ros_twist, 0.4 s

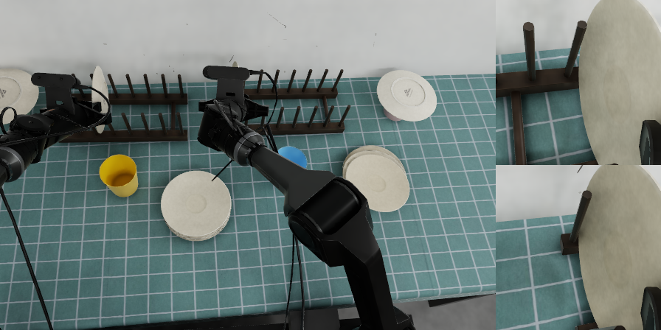R 513 -92 136, 69 -26 -68, -20 -97 16, 5. L 505 221 132, 70 -30 -65, -23 -95 19, 5. Camera -1 -6 910, 42 -11 -90, -7 -99 9

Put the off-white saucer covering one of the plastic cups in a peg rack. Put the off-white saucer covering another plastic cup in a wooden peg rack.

right_twist: {linear: {x: 0.001, y: 0.001, z: 0.001}, angular: {x: 0.00, y: 0.00, z: 0.00}}
right_gripper: {position: 0.000}
left_twist: {linear: {x: 0.001, y: 0.000, z: -0.001}, angular: {x: 0.00, y: 0.00, z: 0.00}}
left_gripper: {position: 0.000}
